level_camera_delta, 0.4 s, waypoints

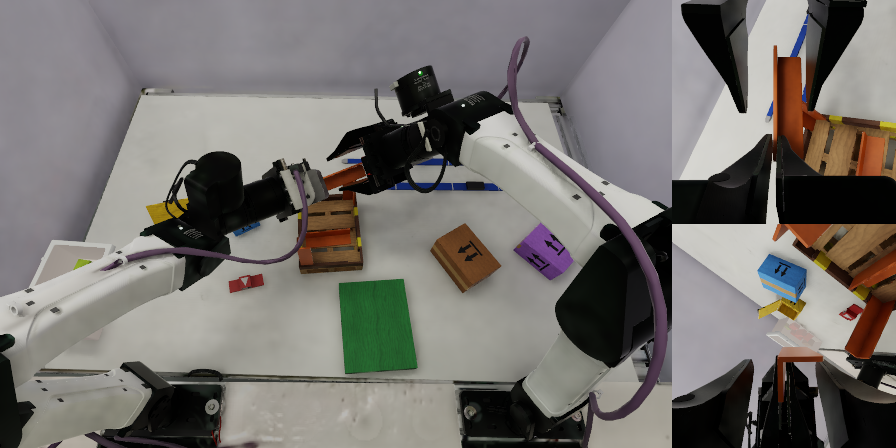R 9 508 363, -59 77 25, 35 52 -78, 51. L -36 509 343, 82 23 52, 36 51 -78, 3. Camera 706, -1 89 45, 100 1 0

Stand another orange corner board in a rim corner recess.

R496502501501501499501 L500501500500501500497
